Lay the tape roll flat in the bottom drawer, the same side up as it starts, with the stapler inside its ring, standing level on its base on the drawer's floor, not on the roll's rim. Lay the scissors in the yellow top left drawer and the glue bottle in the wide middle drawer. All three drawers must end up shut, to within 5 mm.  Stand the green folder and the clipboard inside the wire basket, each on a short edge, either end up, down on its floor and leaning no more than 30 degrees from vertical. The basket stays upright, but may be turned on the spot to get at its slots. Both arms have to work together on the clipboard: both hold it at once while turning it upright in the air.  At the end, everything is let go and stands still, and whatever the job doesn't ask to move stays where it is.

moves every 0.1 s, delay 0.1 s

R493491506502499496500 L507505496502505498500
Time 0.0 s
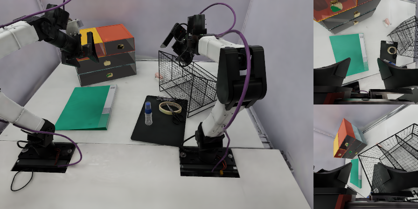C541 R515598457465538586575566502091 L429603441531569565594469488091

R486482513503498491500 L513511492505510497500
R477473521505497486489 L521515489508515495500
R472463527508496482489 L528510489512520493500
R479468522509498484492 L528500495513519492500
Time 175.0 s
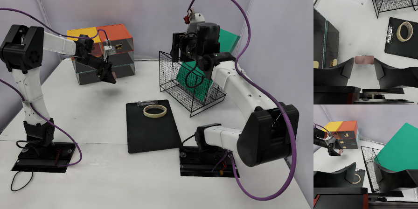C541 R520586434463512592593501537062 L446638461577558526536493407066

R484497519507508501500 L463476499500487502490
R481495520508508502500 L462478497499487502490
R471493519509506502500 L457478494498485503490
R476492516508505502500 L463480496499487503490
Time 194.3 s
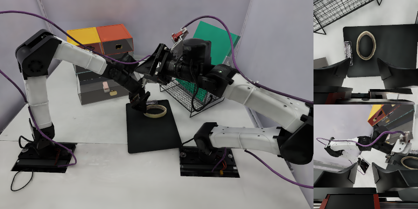C541 R488586396421509560547573550050 L490649421570572505511495401089

L514489503504505498500
L514489503504505498500
L513489504504505498500
L512489503504504498500
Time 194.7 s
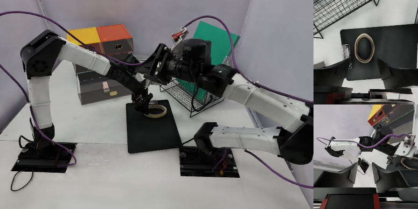C541 R488586396421509560547573550050 L493651420569572503508496400089

L509488504504504497500
L508486505504503497500
L507485506504502497500
L507485507504502497500
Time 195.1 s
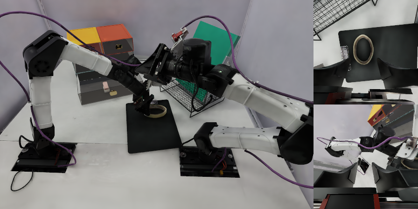C541 R488586396421509560547573550050 L494651419569573501506496400089

L506486507504502497500
L506486506504502497500
L505488506503502497500
L503491504502501498500
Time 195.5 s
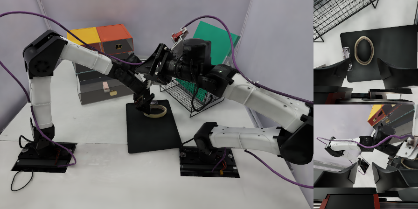C541 R488586396421509560547573550050 L495650420569572502505497400089

L501494502
L500496501
L499497500
L500497500
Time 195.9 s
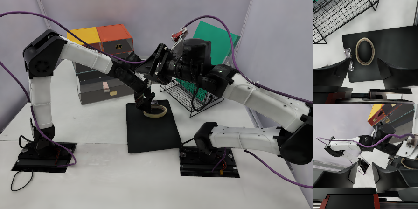C541 R488586396421509560547573550050 L495649421570572502504499400089

L500497500
L500497500
L500497500
L500497500
L500497500
L500497500
L500498500
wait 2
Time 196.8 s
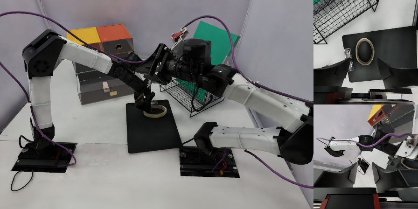C541 R488586396421509560547573550050 L495648421570571502504499400089

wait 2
L504509499500498500500
L508517499500496500500
L510523500500495500500
L511530500500495501500
L508535499499495503500
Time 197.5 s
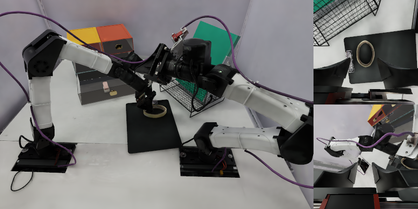C541 R488586396421509560547573550050 L498647421573569504505500400089

L505535500499495503500
L504532501499496503500
L504529502500496503500
L503525501500497503500
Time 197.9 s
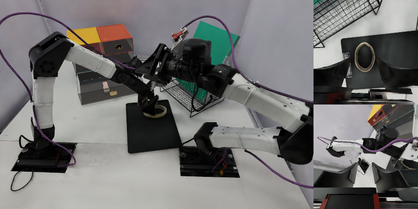C541 R488586396421509560547573550050 L500652421573569504507499400089

L501522500500497503500
L500518500500497503500
L499518500500497503500
L498518500499497504460
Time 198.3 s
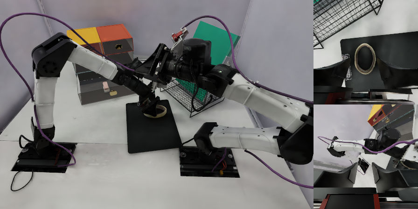C541 R488586396421509560547573550050 L501654421573568505507499400089

L498518500499497504460
L497518499499498504460
L496516499499498504460
L495516498499499504460
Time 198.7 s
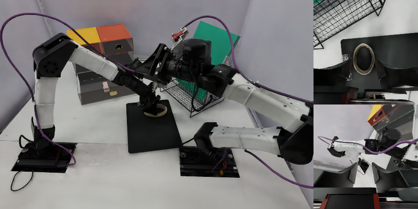C541 R488586396421509560547573550050 L502654422573568506508499400073

L494516497499500505460
L491500497499499505490
L489484497498498505490
L479474503498490505490
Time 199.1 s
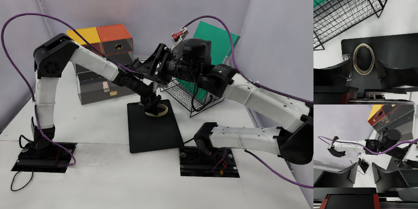C541 R488586396421509560547573550050 L503654422574567507509500400073

L468464509498483505490
L460460515498476503490
L460457520499472499490
L463457526501470496490
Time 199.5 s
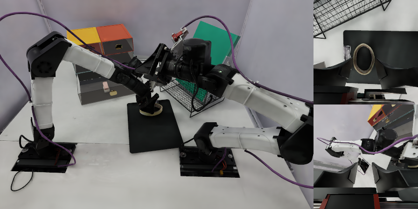C541 R488586396421509560547573550050 L496652422567573515522499403073

L464458529501469495490
L464460529502468495490
L464460529502468495490
L464460529503468495490
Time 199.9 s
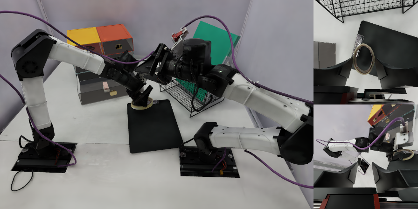C541 R488586396421509560547573550050 L486646429559574533548500412073

L463462529503469494490
L461464529503468494490
L459467529503468495490
L459468530503468495490
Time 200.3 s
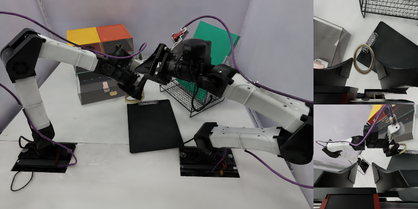C541 R488586396421509560547573550050 L476642436547573548571501429073

L459469530503468495490
L459470531503468495490
L459469532504468494490
L461468533505468494490
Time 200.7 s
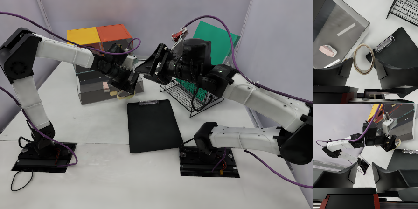C541 R488586396421509560547573550050 L465642443530575559588502452073

L462467535507468493490
L460468540508467495490
L457471542508466496490
L456474543508465497490
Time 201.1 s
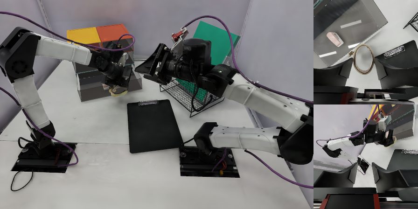C541 R488586396421509560547573550050 L456641450516575565597500477073

L454479541507466498490
L462481530506473499490
L464482526505475500490
L466483522504478500490
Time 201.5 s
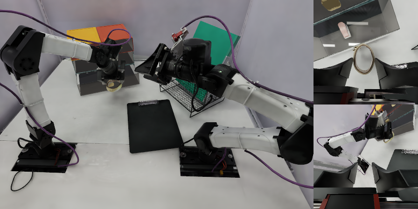C541 R488586396421509560547573550050 L447640460499573569600499503073

L468483522504479500490
L468483520504481500490
L469484517503483501490
L473484514503485501490
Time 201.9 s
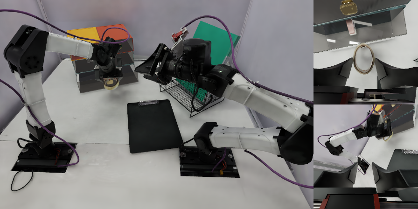C541 R488586396421509560547573550050 L442640465489572568598499517073

L475484513503487501490
L475484512503487501490
L474484512503488501490
L474484512503488501490
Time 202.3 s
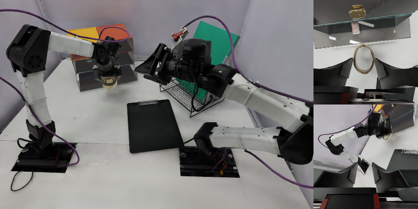C541 R488586396421509560547573550050 L439640467484572568597498525073

L475484511503488501490
L478484509502490501490
L482484508502492501490
L483484506502494502490
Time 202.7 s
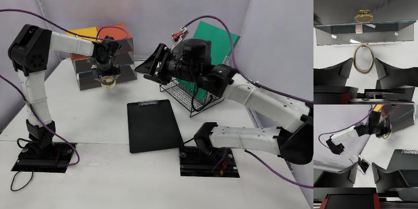C541 R488586396421509560547573550050 L437640469480572567595498531073

L483484505502494502490
L483484505503495502490
L483484505503495502490
L487484506503496501490
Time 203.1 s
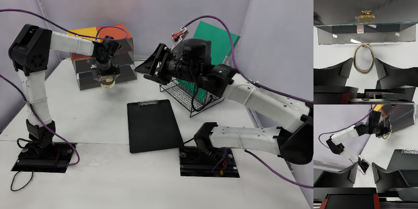C541 R488586396421509560547573550050 L435640469478572566595499533073

L492484505503497500490
L498485505504499499490
L503487504504500498490
L504489503504500498490
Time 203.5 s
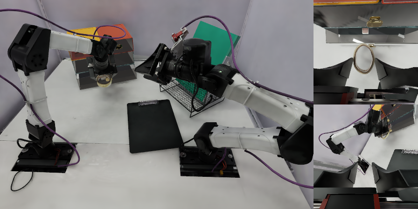C541 R488586396421509560547573550050 L431639469474572564593502536073

L504490503504500498490
L504492503503501498490
L505495503502501498490
L505498503
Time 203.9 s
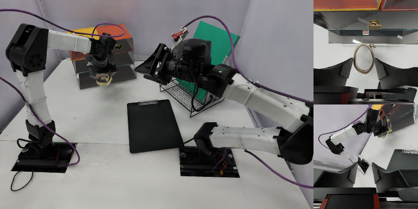C541 R488586396421509560547573550050 L431637470473570566593501536073

L505500502
L505501502
L503503499
L501504498
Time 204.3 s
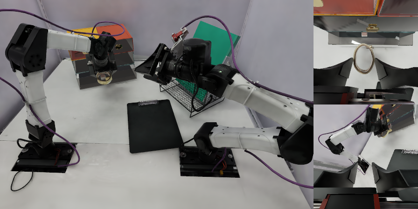C541 R488586396421509560547573550050 L432635471474569568593499536073

L501505498
L501505498
L501505498
L500505498
L500504498
L500504498
R494508510501502497500 L490498489497500500490
R487517520502503494500 L478492481496500500490
R486517520502503494500 L478491480496500501490
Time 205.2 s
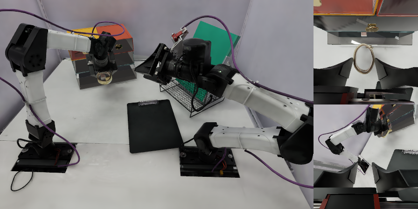C541 R487586396421510560547572550050 L432635470475570567593498536073

R484523526503504493500 L469486475496499501490
R484525528504504492500 L466485473495499502490
R482530533505505491500 L462489467492500503490
R486524527505504492500 L467493471492500503490
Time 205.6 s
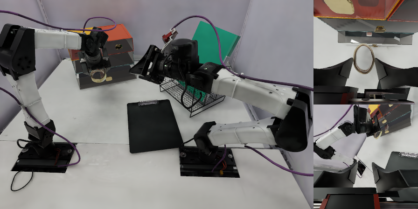C541 R481591403423514563554568550050 L425629466475570567592496538073

R485527527505504491500 L468493470492501504490
R485527528505504491500 L467495468491501504490
R483525532507505492500 L463494464490501504490
R487522526505505493500 L468495469491501503490
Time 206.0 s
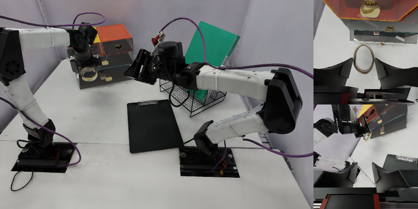C541 R475600412427521565562561550050 L416624460474572564592498540073

R487521527506505493500 L471495471492501503490
R487517529507505493500 L474498472491502503490
R483520534507505492500 L472499470490502504490
R487515527506504493500 L477501474491502503490
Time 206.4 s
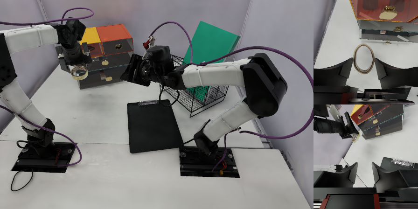C541 R470609419431526568569553549050 L408619454473574562591499541073

R486508528507505494500 L485505480493502503490
R484504531509505495500 L493508486494503503490
R480508536509506494500 L496511490494502502490
R485510529507505494500 L496511491494502502490
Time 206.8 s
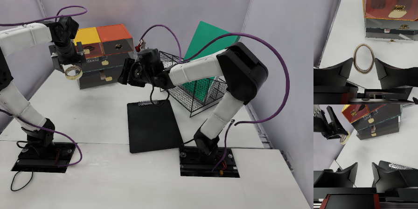C541 R464615428436529571575545549050 L404617450473575560591500541073

R487511528507505493505 L496510492495502502490
R485509530508505494505 L496510492495501502490
R481511536508505493500 L496509493496501502490
R486512528506504494500 L498505495
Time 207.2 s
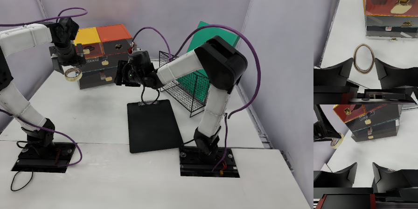C541 R459622436441531575580537548054 L404618449473577558592502540073

R487514527506505493500 L499502498
R486512528507505492500
R481514535507506491500
R487513528506505493500
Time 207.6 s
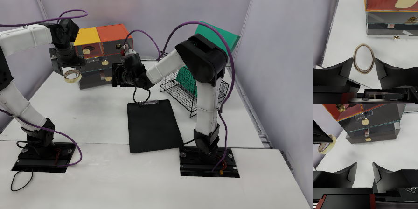C541 R453628444446532578584529546055 L403619448472578557592504539073

R488516527505505492500
R488516528506505492500
R482517534506506491500
R488516526505505492500
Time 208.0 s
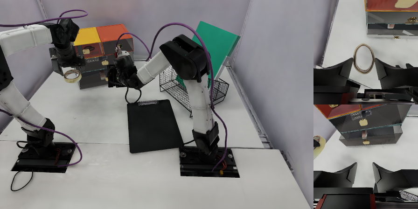C541 R448634453451532581587520545055 L403619448472578557592504539073

R490519525504505491500
R490518525504505491500
R486517528505505491500
R489520525504505490500
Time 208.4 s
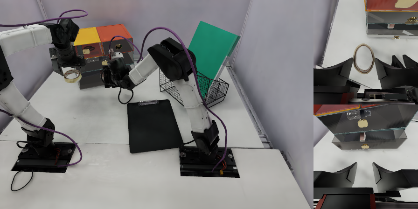C541 R442639461456532584590512542055 L403619448472578557592504539073

R494520519502504490500
R496517515502504491500
R498514512501504492500
R499513510501503493500
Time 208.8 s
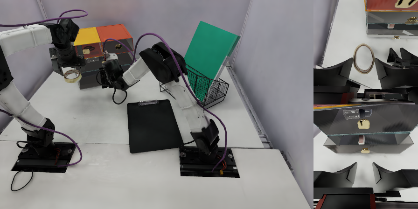C541 R438643467460531586591505540055 L403619448472578557592504539073

R500514507500503493500
R501514505499503494500
R501513505499503494500
R500513505499502494500
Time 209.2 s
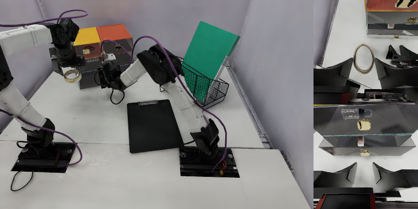C541 R436645470462530587592502539055 L403619448472578557592504539073

R500513505499502494500
R502512503499502495500
R504511500498502495500
R505509499498502496500
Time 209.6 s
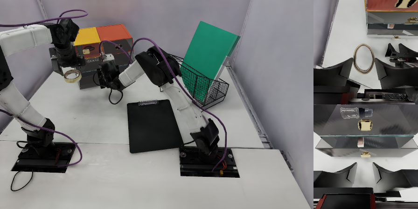C541 R435647472463531588592500538055 L403619448472577557592504539073

R504508499498502496500
R504507499499502496500
R504507499499501497500
R503507498499501497500
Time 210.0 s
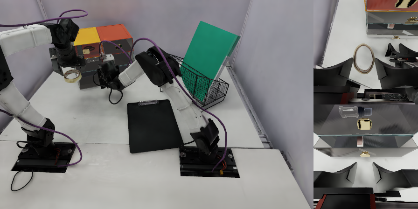C541 R435647472464531588593499538055 L403619448472577557592504539073

R502507498
R501506498
R500503498
hold
